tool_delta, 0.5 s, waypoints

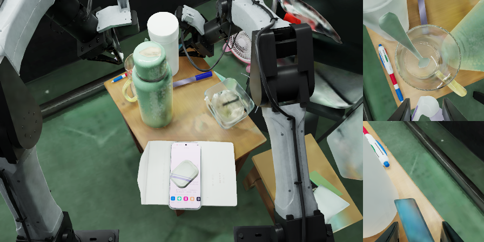R -13 695 537, -79 61 1, 6 6 100, 35. L -154 560 415, 43 90 1, 19 -8 -98, 27. Camera 718, -2 91 41, 100 2 0

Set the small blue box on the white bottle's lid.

R500500500500500500490 L500500500500500500497
